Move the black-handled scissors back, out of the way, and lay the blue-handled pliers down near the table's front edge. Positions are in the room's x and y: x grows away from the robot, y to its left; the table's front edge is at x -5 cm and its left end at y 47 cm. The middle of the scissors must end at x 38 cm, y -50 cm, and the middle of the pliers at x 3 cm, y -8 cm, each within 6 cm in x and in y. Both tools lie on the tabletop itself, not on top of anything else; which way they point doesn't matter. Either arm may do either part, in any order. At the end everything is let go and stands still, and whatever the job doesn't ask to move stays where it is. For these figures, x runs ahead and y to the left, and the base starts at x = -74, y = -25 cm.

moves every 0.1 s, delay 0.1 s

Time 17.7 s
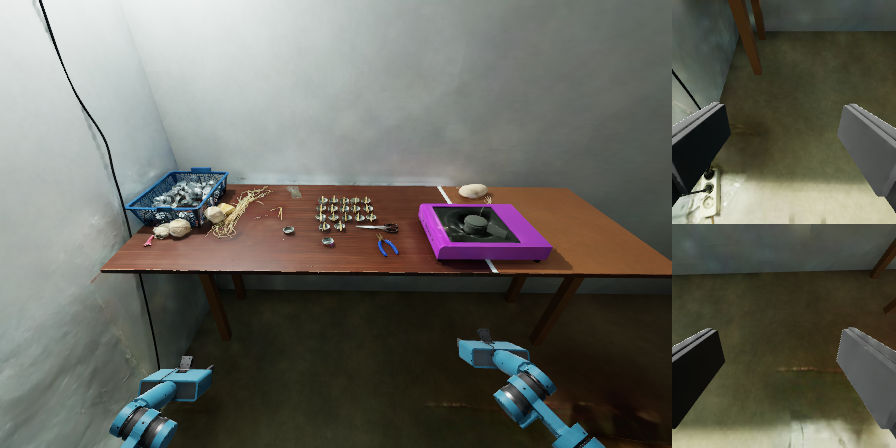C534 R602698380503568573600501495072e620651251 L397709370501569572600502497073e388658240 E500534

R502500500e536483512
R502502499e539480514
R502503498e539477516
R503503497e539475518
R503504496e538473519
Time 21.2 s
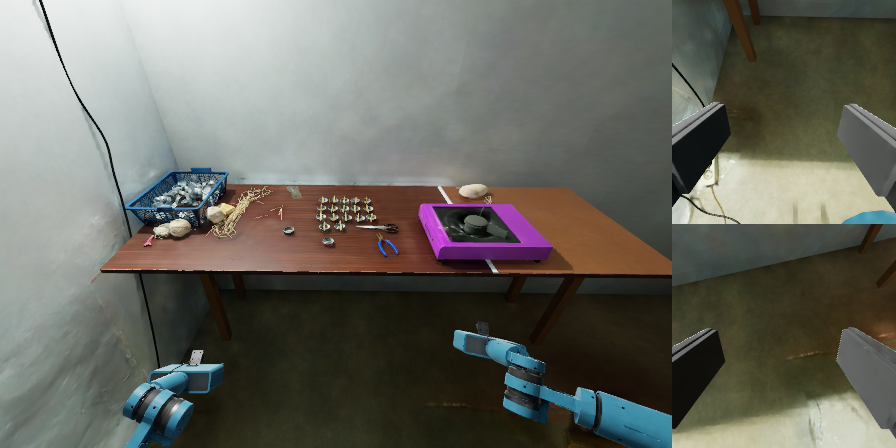C534 R598689376510574566597508477072e645628275 L410699364500578563600500500073e398659244 E500534

R496493497498504502500 L510490498498499500500
R496493497498504502500 L510490497497499500500
R496493497498504502500 L511489498e501499509
R495493497498504502500 L510490497498500500500e498499508
R495494497498504502500 L509490496497500500500
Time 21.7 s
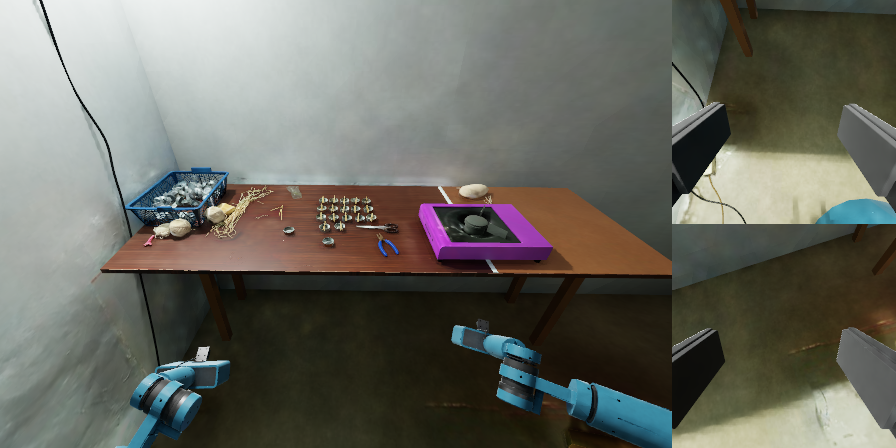C534 R596686375512577562595510469072e643628277 L414694362499580560600500501073e400659247 E500534

R496495499499503501500 L507492499
R497495499499503501500 L508493499499499499500
R497495497498503502500 L509491497498499500500
R496494497498504502500 L511490497497500500500e497499512
R496493497498504502500 L511490497e494498513
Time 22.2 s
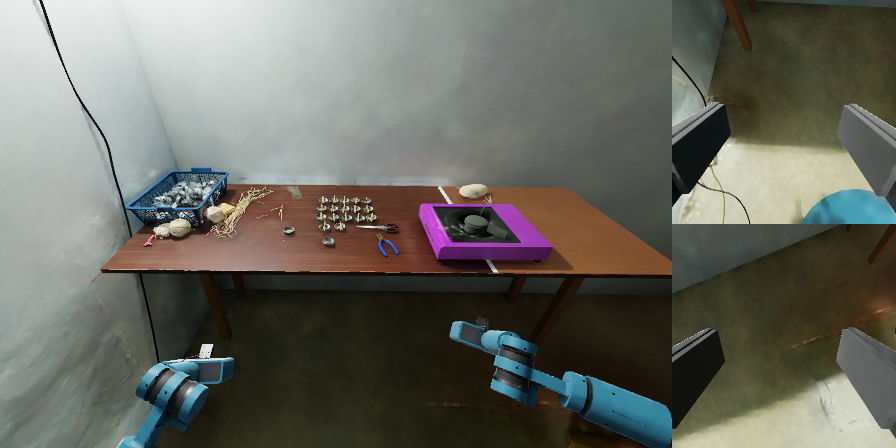C534 R595683374514579559592511462072e641629280 L418690361499582557600500502073e403658251 E500534

R495493497498504503500 L509489497498500500500
R495493498498504502500 L510490497497499499500
R495493498498504502500 L510490498
R496495498499503502500 L507493498499500500500e495499509
R497495498499503501500 L507493497498500500500e493498512
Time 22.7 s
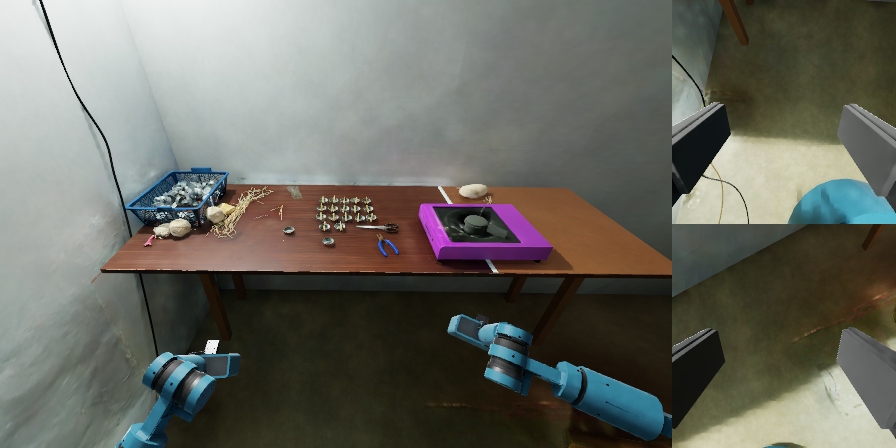C534 R593680372515582555588514455072e638629283 L423685359499585553600500503073e404657256 E500534

R497494497498504501500 L508490498498500500500
R495493498498504502500 L510490498498499500500
R495494498498504502500 L510490497497499500500
R496493497498504502500 L511489497e499496515
R496493497498504502500 L511489498498500499500e496496515
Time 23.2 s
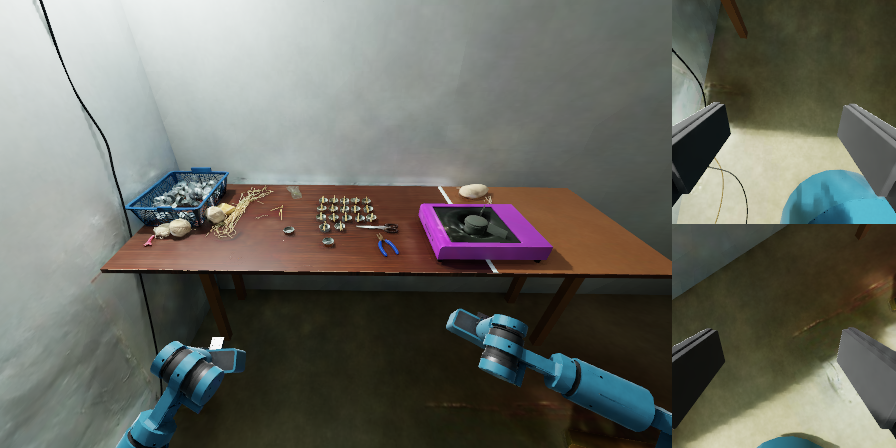C534 R591677371517584551584514448072e635628285 L428680357498587549600500504073e406656262 E500534

R496493497498504502500 L509490497497500500500
R496495498498503502500 L507493498
R496495499499503502500 L508493498499500499500
R496494498498504502500 L509491497498499500500e498496513
R496494497498504502500 L510490497498499500500e497495517
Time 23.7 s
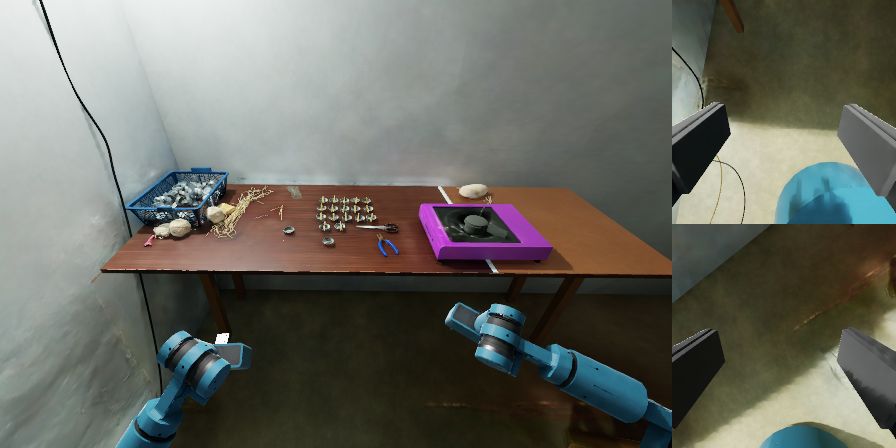C534 R589674369517587547580515442072e632628288 L432676355498589545600499505073e408654267 E500534

R496493498498504502500 L509489498498500500500
R496494497498504502500 L510490497497500500500
R495493497498504502500 L511490497
R496494497498504502500 L510490497498499499500e501494514
R497495499499503501500 L507493498e495495514
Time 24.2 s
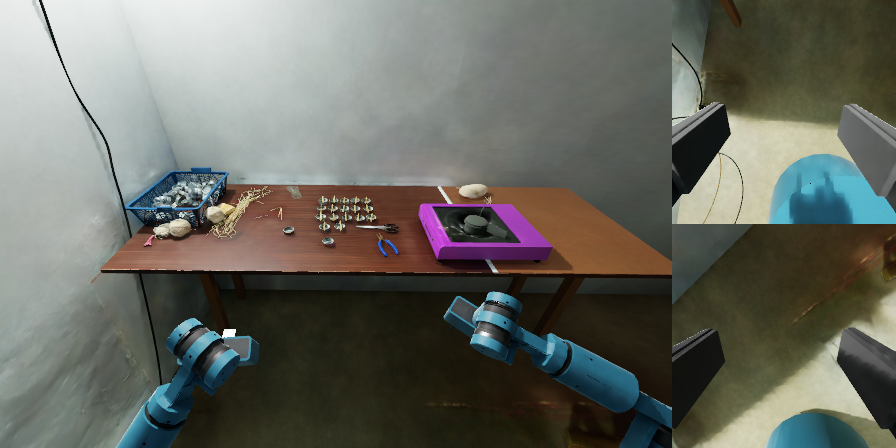C534 R587670367517589542574516435072e629627291 L437671353498591541600499506073e410652274 E500534

R497495498499503501500 L506492499499500500500
R496494497498504502500 L509491497498500500500
R495494497498504502500 L510490497497500500500
R495493498498504502500 L510490497e502492516
R496493497498504502500 L511489497498499499500e499492516
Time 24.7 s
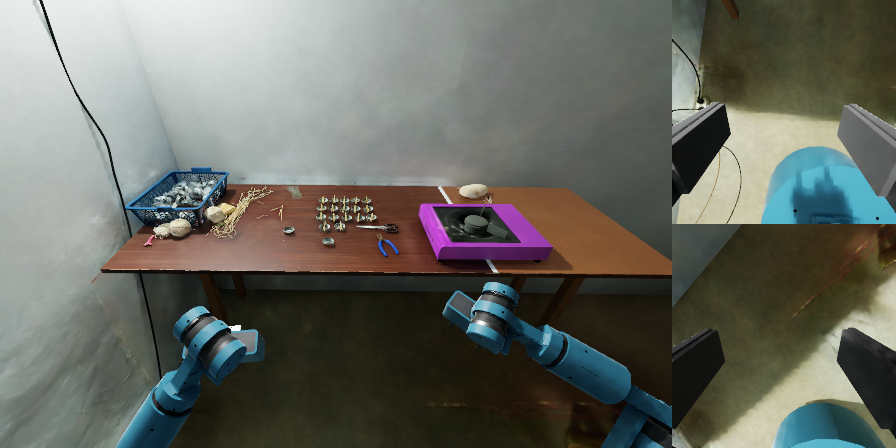C534 R585667366518591538569516430072e625627293 L442666351499593538600499506073e413649279 E500534

R496493497498504502500 L509490498498499500500
R496494498498504502500 L510490498498500500500
R497495499499503502500 L507493498
R497495498499503501500 L507493498498499500500e499493512
R496495497498504501500 L509491497497499500500e499491516
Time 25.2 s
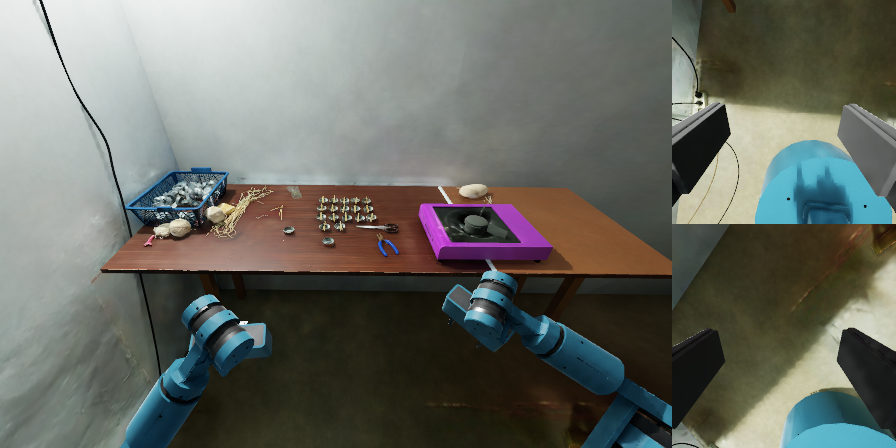C534 R584664365517593534563516424072e622626296 L446662349499594534600499508073e416646285 E500534

R495493497498504502500 L509489498
R496493497498504502500 L510489497498500499500
R496493498498504502500 L510490496497499499500
R496494498498504502500 L510490497497499500500e503490514
R496494497498504502500 L511490497e500489515
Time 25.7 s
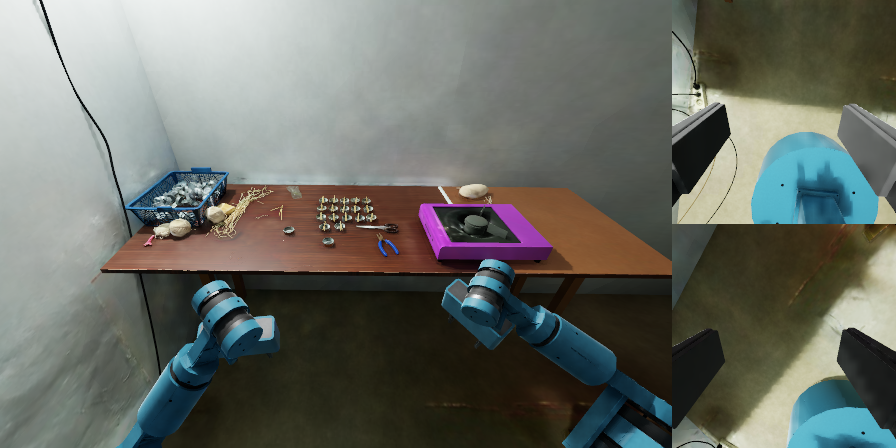C534 R582661363516594529557515419072e619625299 L451657347499596529600499509073e419641290 E500534

R497495498498503502500 L506493499499500500500
R497495498498503502500 L507493498498500500500
R496494497498504502500 L509491497498500500500
R495493497498504502500 L510490496498499499500e502490513
R496493498498504502500 L510490496497499499500e500489514
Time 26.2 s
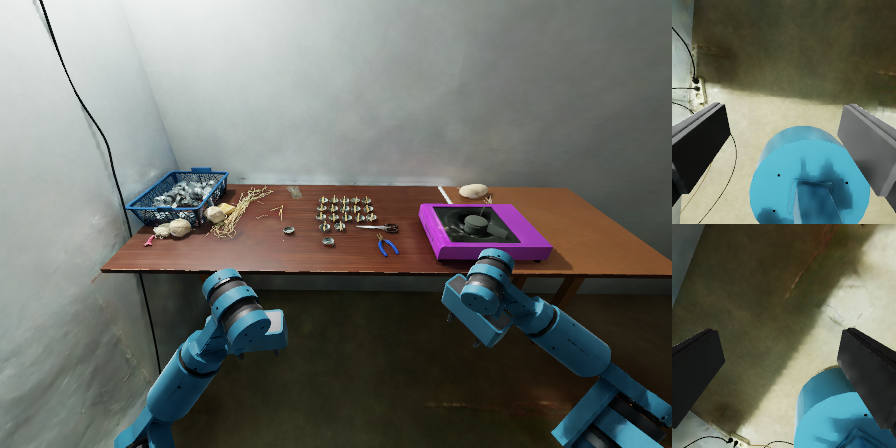C534 R580658361515596524550513415072e616624301 L456652345499597526600499509073e422637295 E500534

R496494498498504502500 L508490498
R496494497498504502500 L510490497498500500500
R496493497498504502500 L510490496497499500500
R497495498499503501500 L508492498e497490513
R497495498499503501500 L508493498498500499500e493489515
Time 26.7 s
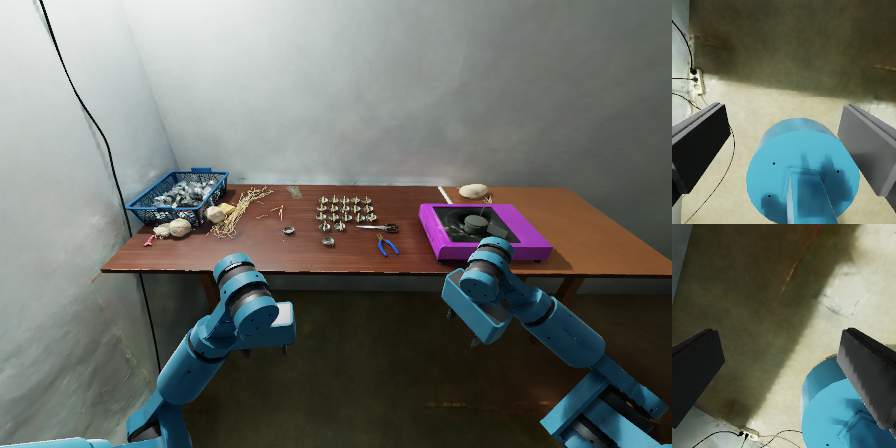C534 R578655360513597519543512411072e613622303 L461647343499598521599499511073e426632300 E500534

R496494497498504502500 L506491498
R496494497498504502500 L509490497498499500500
R496494498498504502500 L510490497497499500500
R496493497498504502500e488501502 L511490497e499485514
R495493497498504502500e487501502 L510490496498500500500e494484517
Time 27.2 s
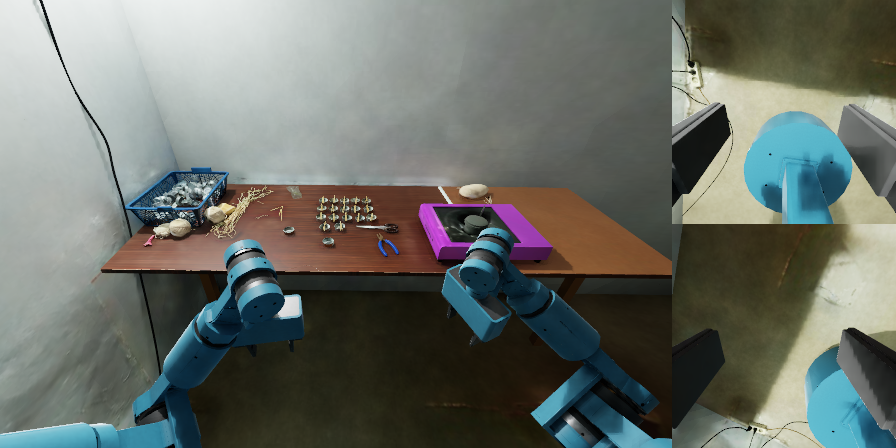C534 R576652359511598515536510407072e610621305 L466643341499599517599499512073e428627304 E500534

R494494497498504502500 L507490497497500501500
R497496498499503501500 L506493498
R497495498499503501500 L508493498499499499500e497489510
R496494497498504502500 L509491497498499499500e496486513
R495493497498504502500 L508489498498500500500
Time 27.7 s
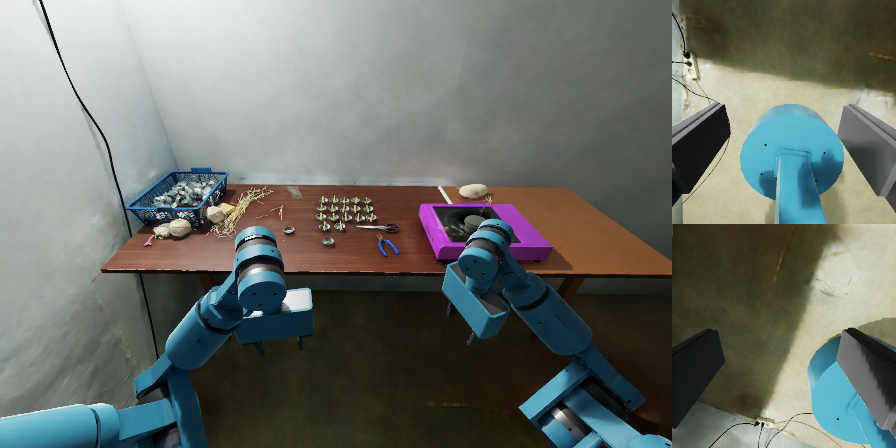C534 R574649357509599511529508405072e605621306 L470638339499599512599499513073e428621310 E500534

R496493498498504502500 L509490497497500500500
R496494498498504502500 L510490496e501485511
R496494497498504502500 L510490496498499500500e496483513
R496494497498504502500 L507491498498499500500
R497495498498503501500 L507493498
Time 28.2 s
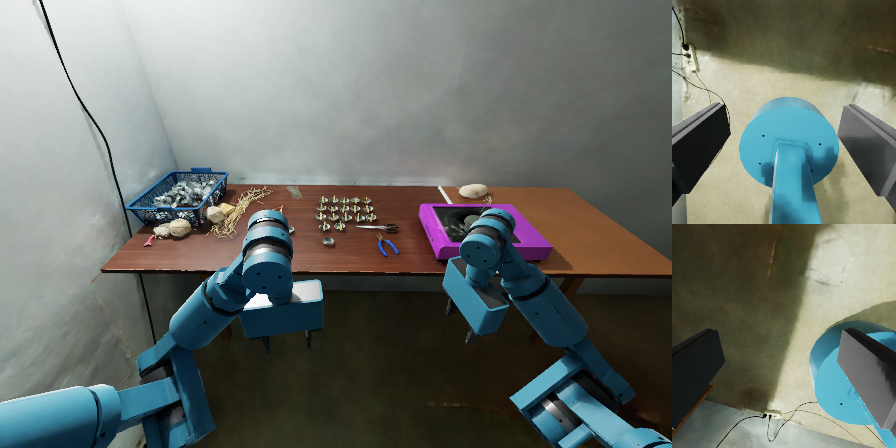C534 R572645356506600507522505402072e602620307 L475633338499600508599500513073e429613315 E500534

R497496498499503501500 L507493498498500500500e496486510
R497496498499503501500 L507493498e492483513
R497496498498502501500 L504493500499500501500
R498496499499502501500 L505495498
R498496499499503501500 L505495498499499500500e492487510
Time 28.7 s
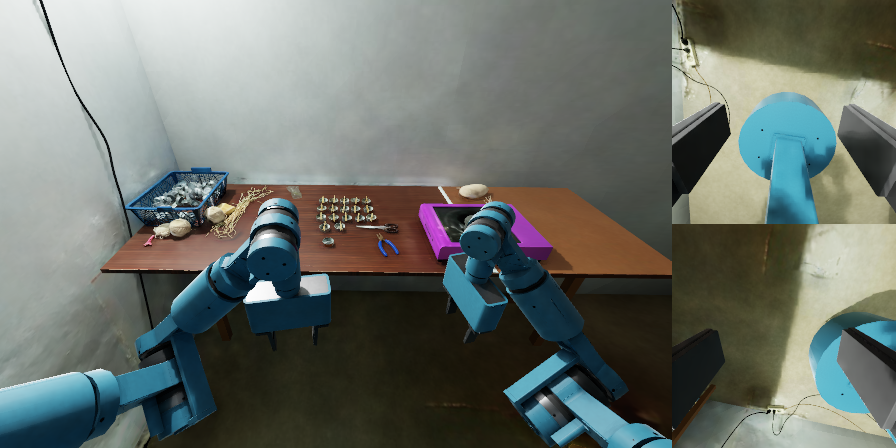C534 R571643354504600504516503401072e600618309 L478630337499600505599500514073e429607319 E500534

R498497498 L504495498e488483513
R498497499499501501500 L501495501499500500500
R499498499499502501500 L503496500
R499498499 L503497499e494488507
R498498499500501501500 L503497499e491486509
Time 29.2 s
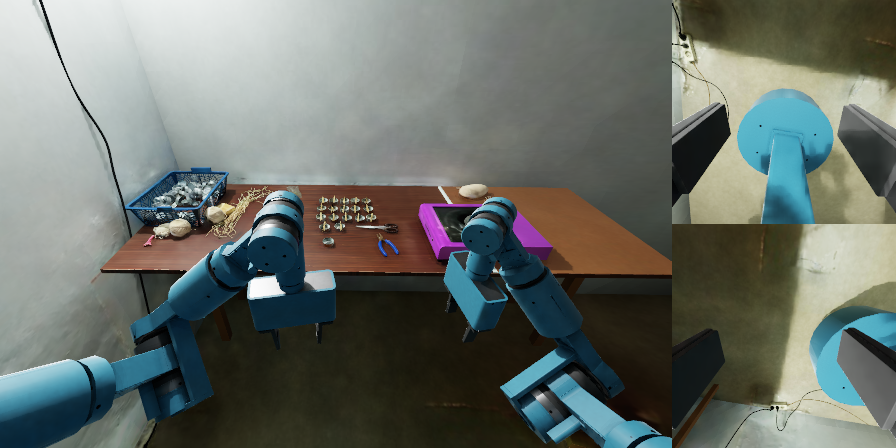C534 R570642354503600502513502401072e599618309 L481628335500600503599500514073e427602322 E500534

R499498499 L501497500499500501500
R499498499499501501500e505496502 L502497499
Re505496503 L502498499
R501498500500501500500 L502498500e495493504
R500499500 L502498500e494492505
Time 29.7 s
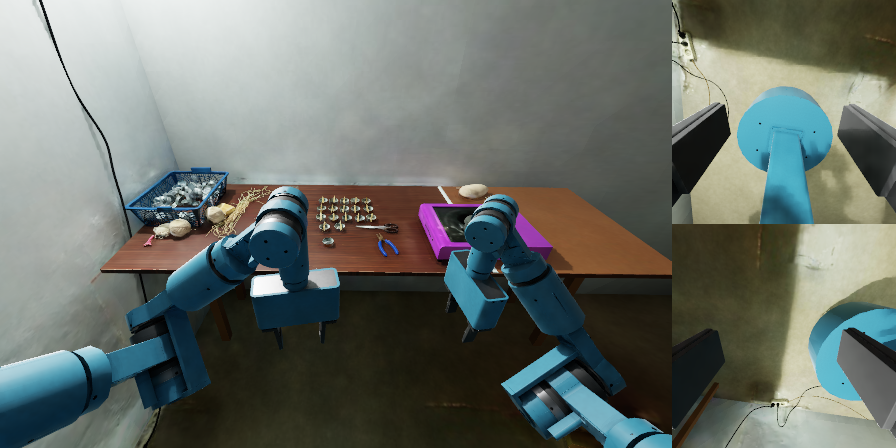C534 R569641353501600501511501401072e599617310 L482626335500600502599500514073e426598324 E500534

R499499500500501500500 L500498500500499500500
L501499499
R499499499499501500500 L502499500
L502498500
R499499500e505497502 L502498499499500500500
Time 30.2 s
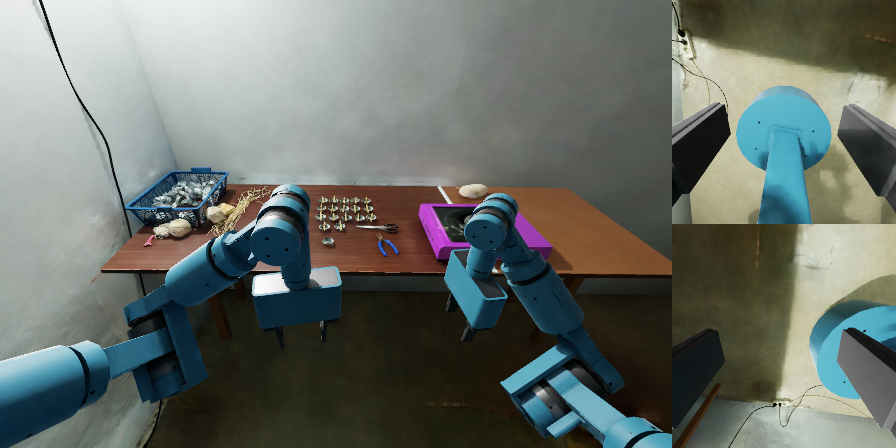C534 R569640353501600500509500400072e599617310 L482626335499600502599500515073e425596325 E500534

R499499500500501501500e506497502 L502499499
R501499500 L501499499
R500499499 L501498500e498495503
R499499500499501500500 L502498500e498494503
hold
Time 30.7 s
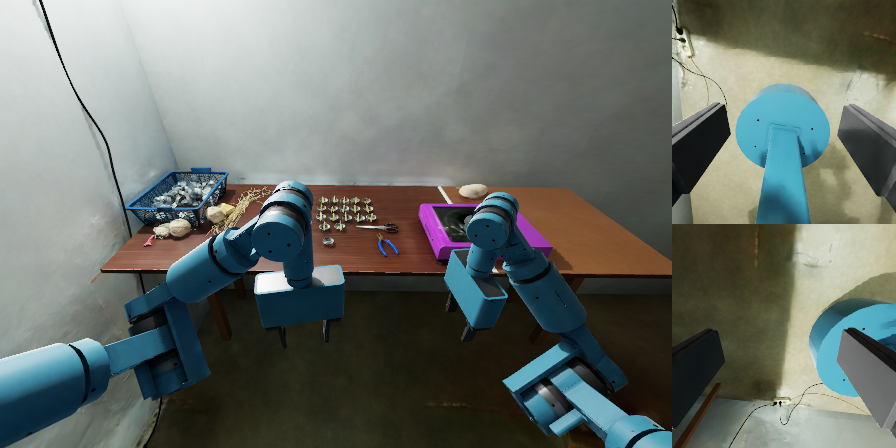C534 R569640353500600500508500400072e600616311 L484625334500600500599500514073e426595326 E500534

hold
hold
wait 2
Re513494503
Re526487506
R503499500e531482506
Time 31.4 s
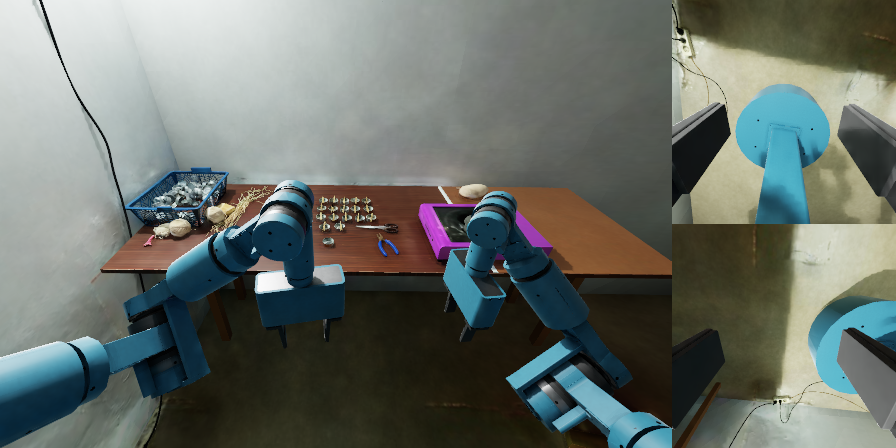C534 R568640353500600499508499400072e603614312 L484624334500600501599500514073e426594326 E500534

R502500500e532479507
R502501499e533476507
R502501497e535472507
R501502497e536468507
R502502497e535465506
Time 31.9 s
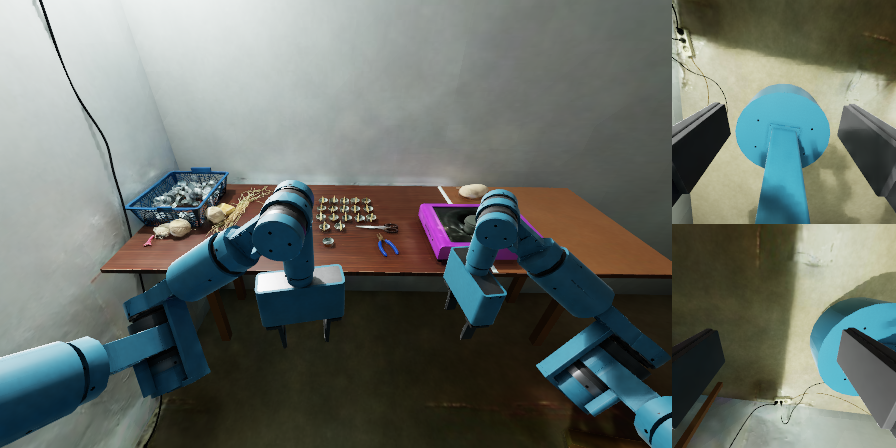C534 R568639354500600500509500400072e615605314 L484624334500600501599500514073e426594326 E500534

R502503496e533463506
R502503496e530462504
R502503496e525462501
R501503496e522461498
R502501496e520459497
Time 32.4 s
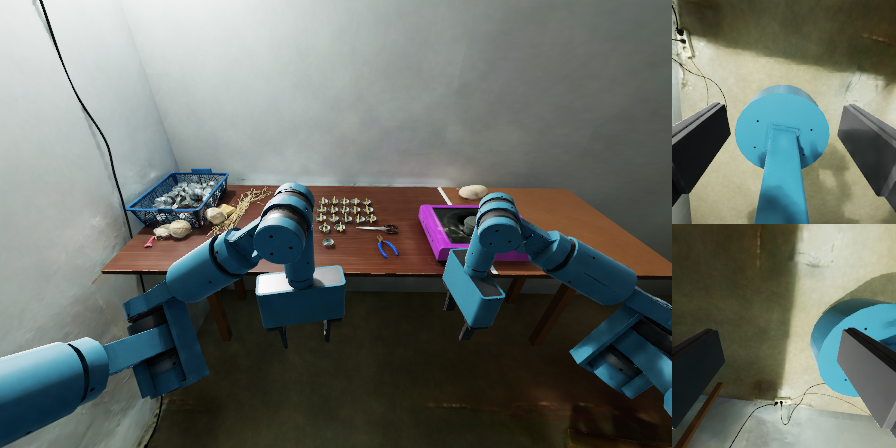C534 R568640354501600500509500400072e625593316 L484625335500600501599500515073e425594326 E500534

R502502497e517461498
R501504498e514464497 L500503499
R501507498e512467497 L499506499
R501508498e510469497 L499507500
R501509499e509470497 L500508500
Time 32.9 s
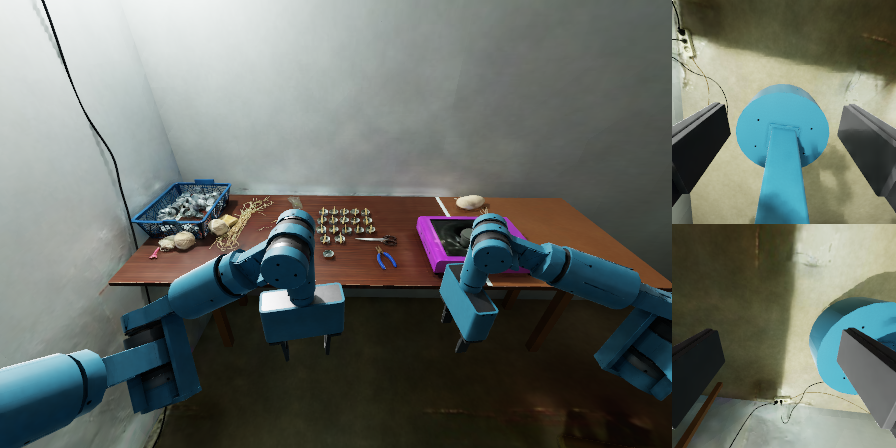C533 R574649358501600500510500401072e636589322 L490634338500600501599500517073e429599326 E500534

R501510499e507471498 L500509499
R501510499e506472498 L500509499
R501509499e504472498 L500509500
R501509499e503473499 L500509500
R501510500e502473499 L499509499
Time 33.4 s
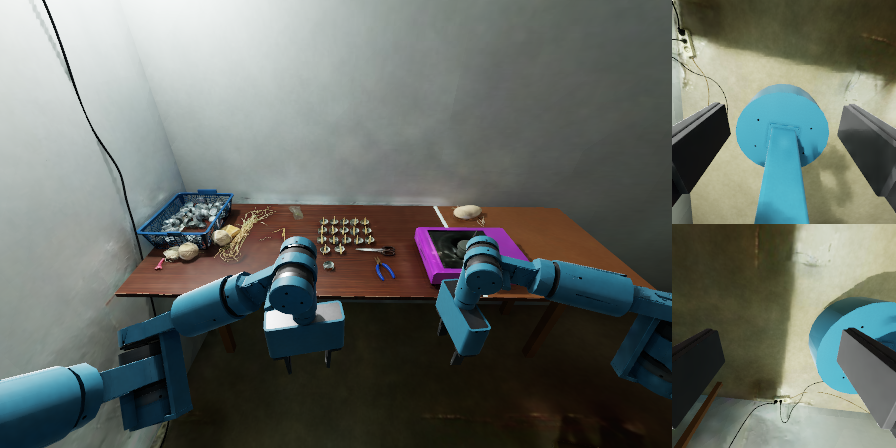C534 R574666360500600500511499401072e638592323 L490650339500600501598500518073e426609324 E500534

R501510500e501473500 L499510499
R501510499e500474500 L500510500
R501510499e499474500 L500509500
R501509500e498474501 L500509499
R501509500e497476501 L499510499
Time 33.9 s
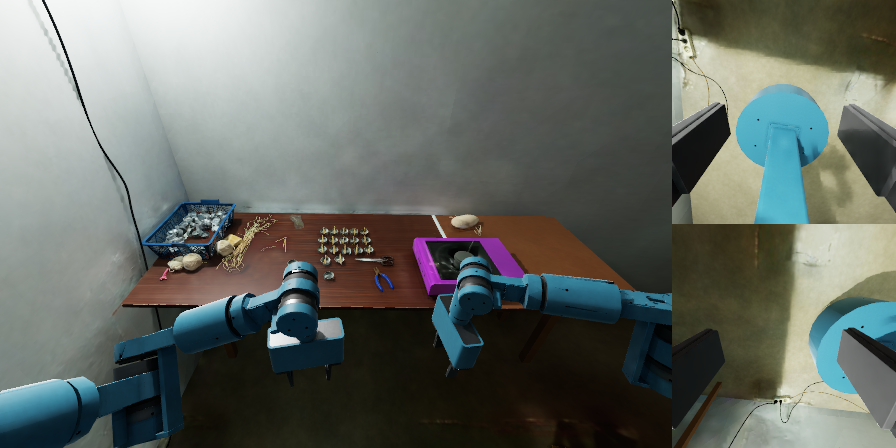C534 R568676356500600499510499400072e632591318 L485661336500600501599500516073e418614319 E500534

R501510499 L499510499
R501510500 L500510500
R500511500 L501511500
R500509500 L500509500
R500506500 L500506500
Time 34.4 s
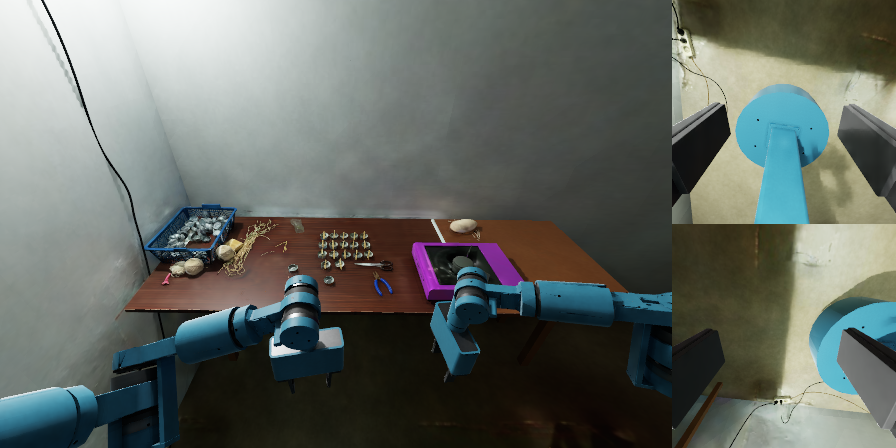C533 R571683358500600500510500401072e633591321 L487668338500600501599500517073e419618318 E500534

R500504500 L500503500
R500502500
hold
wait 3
R491489492500507500500
R482477484501515500500
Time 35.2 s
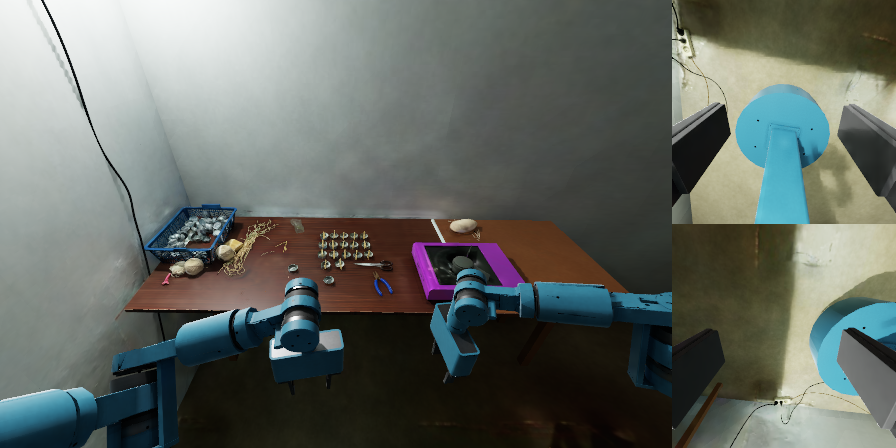C533 R570684358501600500507500400072e633592322 L486669338500600501599500517073e419618318 E500534

R478473482501516501500e494511498
R478474482500516501500e491514498
R476475481500517501500
R477473482500516500500
R478473482500515500500e482511501
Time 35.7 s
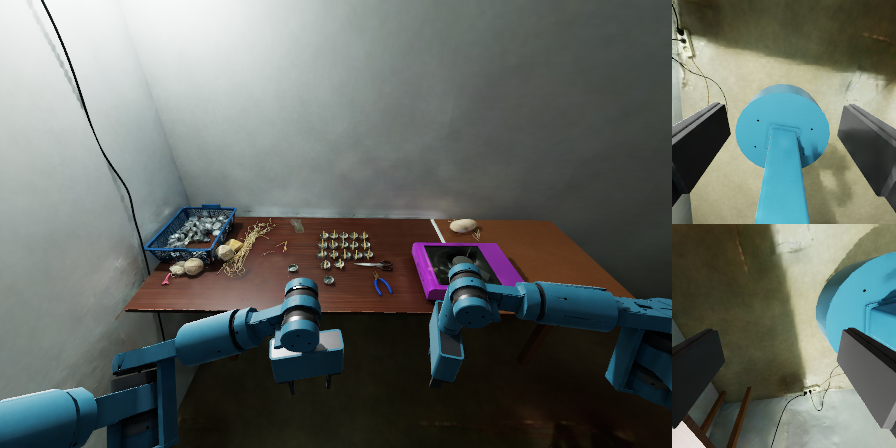C533 R560670348500600500475500403072e629595322 L486669338500600501599500517073e419618318 E500534

R477473482501516500500e479518499
R484486487500509501500
R494496497
hold
hold
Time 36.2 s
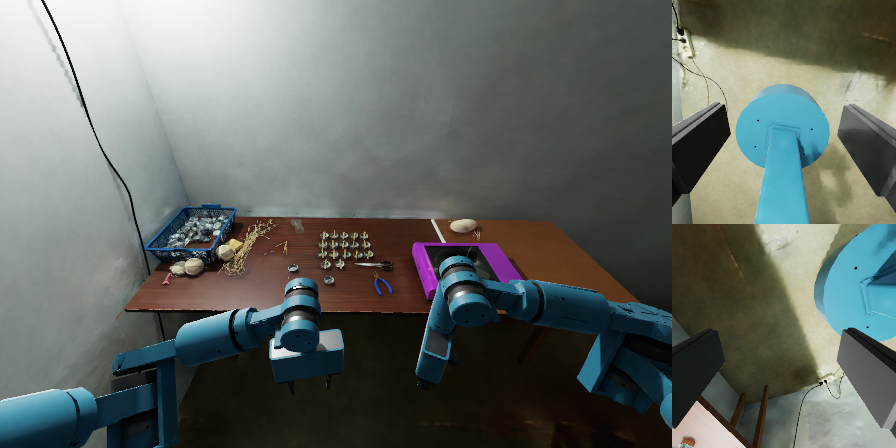C533 R552662343500600501459501409072e623598323 L486669338500600501599500517073e419618318 E500534

B504497499
B508495500
B513492500
B516491500
B517490501
B517490501
B516490501
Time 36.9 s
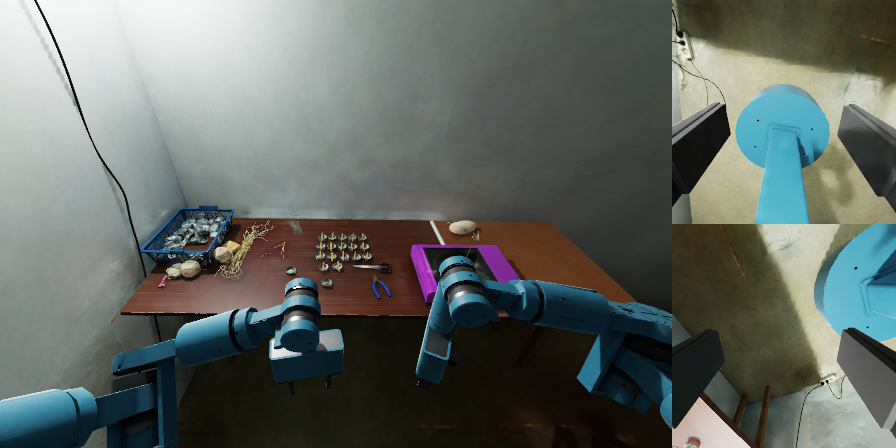C534 R548663347500600501459501409072e618599327 L482670341500600501598500517073e415620322 E500534

B516489501
B516489501
B516489501
B517490501
B517490501
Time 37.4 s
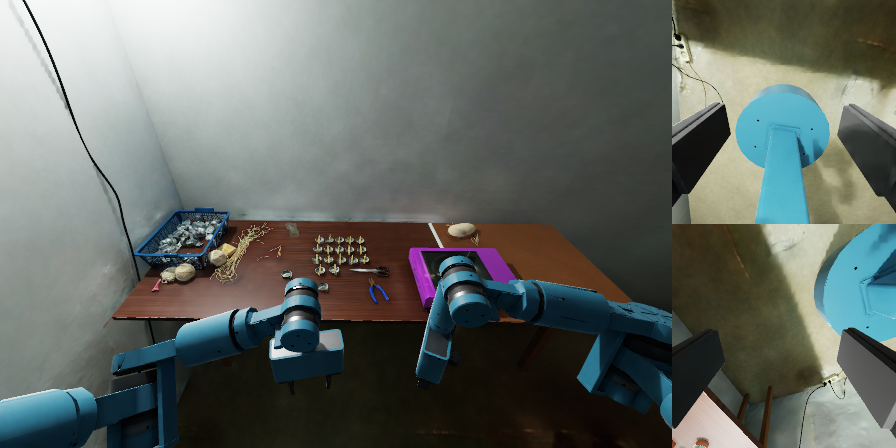C534 R552662340500600501459501409072e622598320 L486669335500600501599500517073e418619316 E500534

B517490501
B517490501
B516490501
B516490501
B516489501
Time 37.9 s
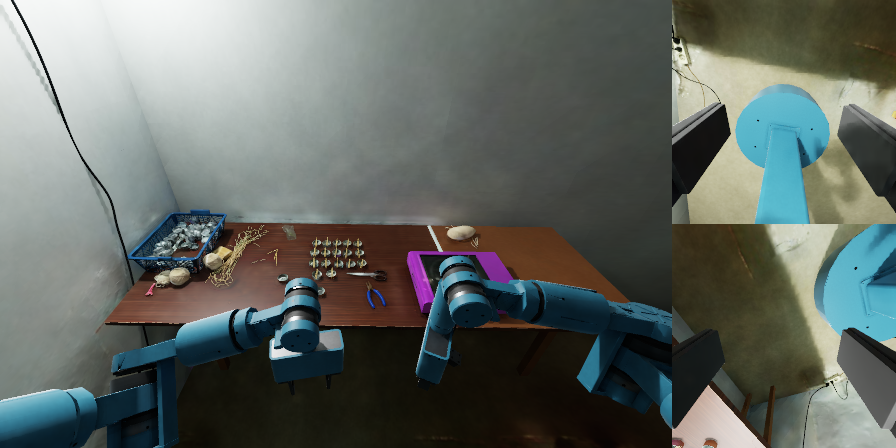C534 R554662340500600501460501408072e624598320 L488669334500600501598500518073e421618314 E500534

B517489502
B517489501
B517490501
B517490501
B516490501
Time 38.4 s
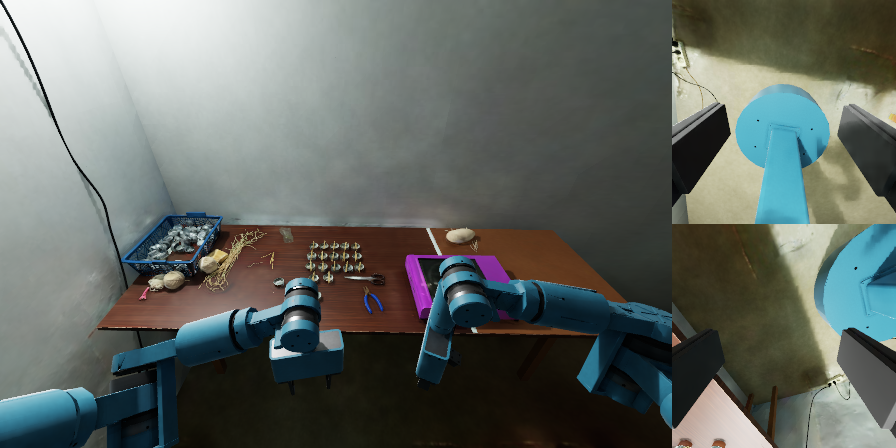C534 R553663340500600501459501409072e624599320 L487670335500600501599500517073e420620316 E500534

B516490501
B516489501
B517489502
B517489502
B517490501
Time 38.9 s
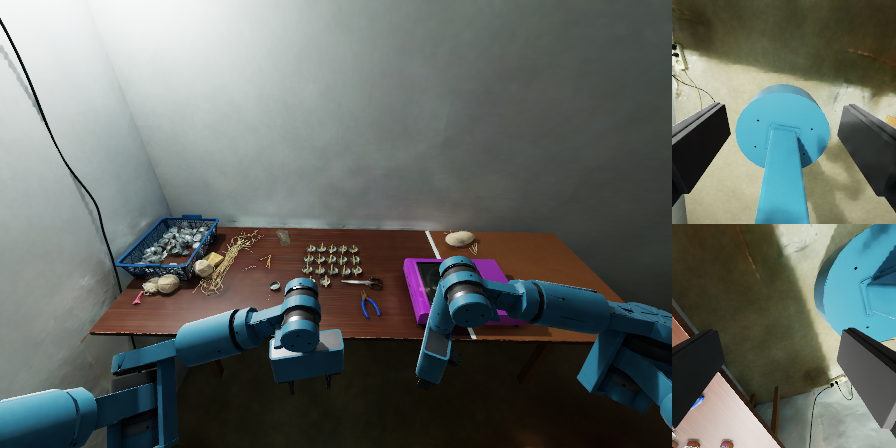C534 R554665341500600501459501409072e624602320 L488672335500600501599500517073e420622316 E500534

B517490501
B516490501
B516490501
B516489501
B516490501
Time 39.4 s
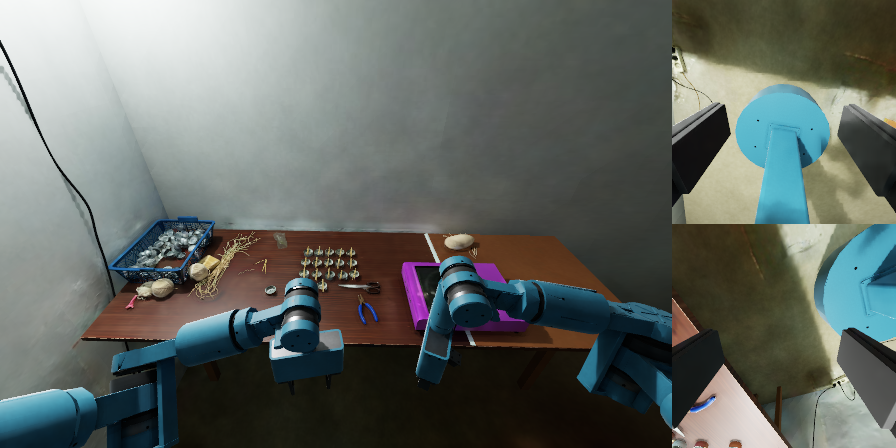C534 R551659345500600501459501409072e621596325 L485667340500600501599500517073e417616321 E500534

B517489501
B517490501
B517490502
B517490502
B516489501
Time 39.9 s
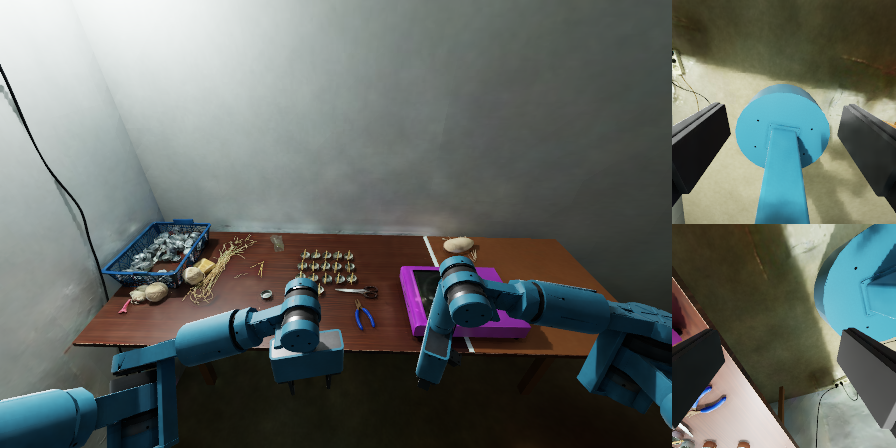C533 R553664346500600501460501409072e624601326 L487672341500600501598500517073e420621321 E500534

B516489501
B516489501
B517490501
B517490501
B517490501
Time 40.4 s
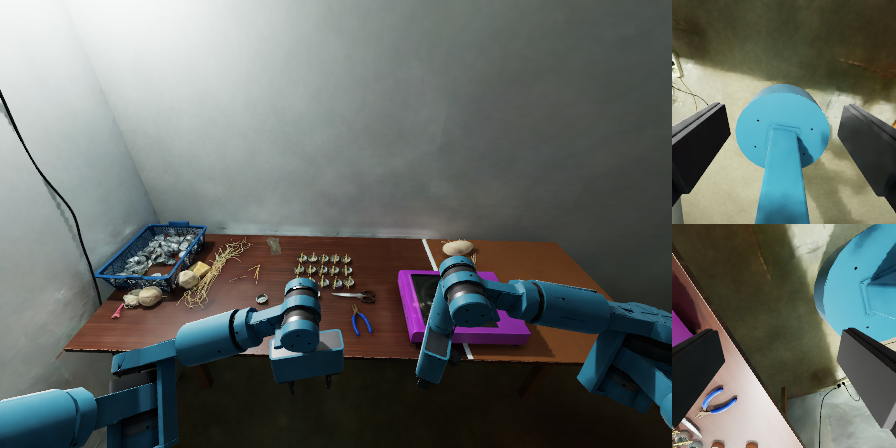C534 R551658341500600501459501409072e622594320 L485665336500600501599500517073e418614316 E500534

B517490501
B516489501
B516489501
B516489501
B517490502
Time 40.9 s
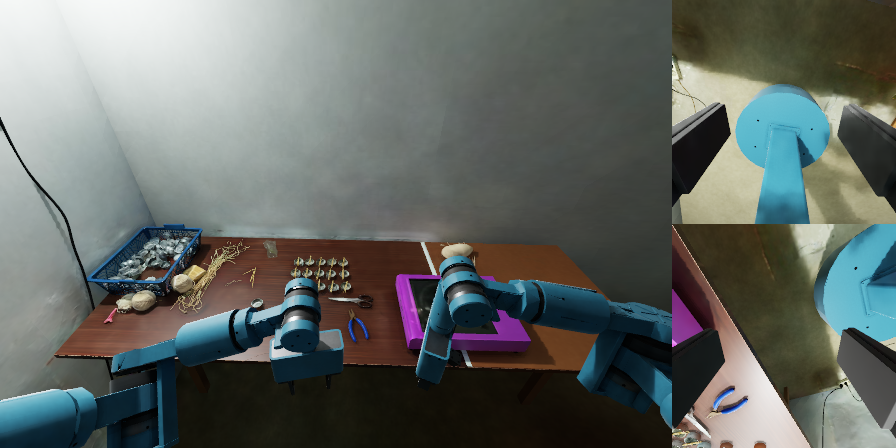C534 R551663344500600501457501410072e621600323 L485671340500600501599500515073e417620322 E500534

B517490502
B517490501
B516490501
B516490501
B516490501
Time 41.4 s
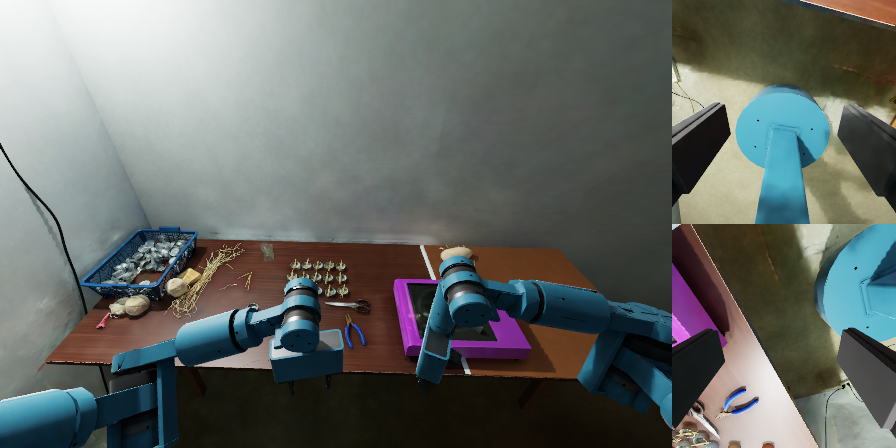C534 R547661345500600501459501409072e617598325 L481668340500600501599500517073e413618321 E500534

B517489501
B517489501
B517489501
B517489501
B516490502
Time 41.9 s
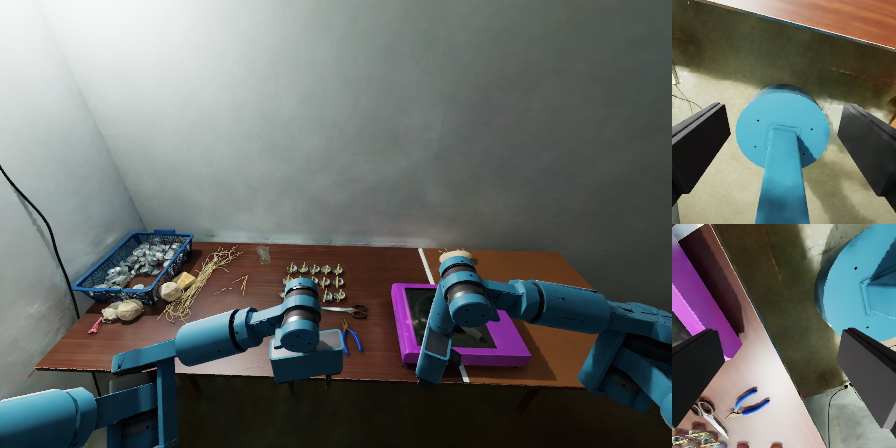C534 R552664341500600501459501409072e622600321 L486671335500600501598500517073e418620316 E500534

B516490502
B516490501
B516490501
B517490501
B517490501
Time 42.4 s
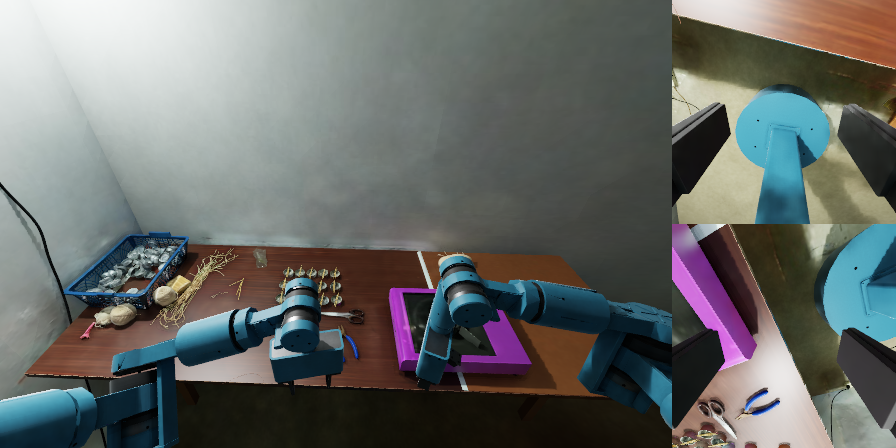C534 R552661340500600501458501409072e623597320 L486668336500600501599500516073e419617317 E500534

B517489501
B517489501
B516489501
B516490502
B516490502
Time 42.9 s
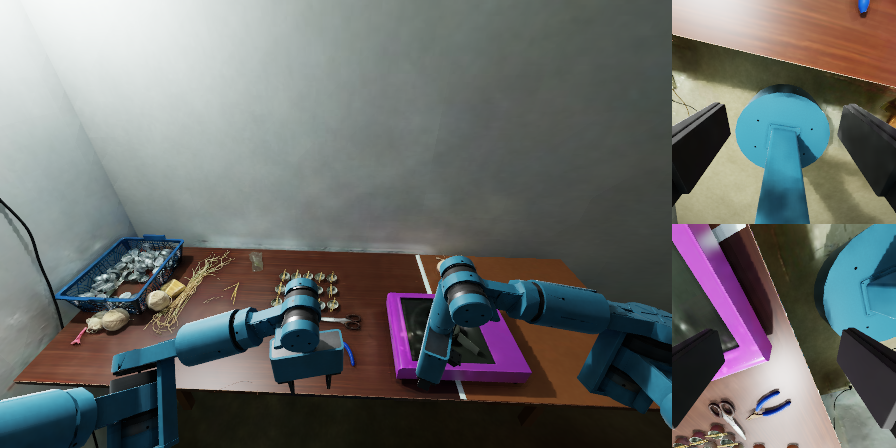C534 R554663347500600501460501409072e625600327 L488670342500600501598500517073e421620322 E500534

B516490501
B517490501
B517489501
B517489501
B517489501
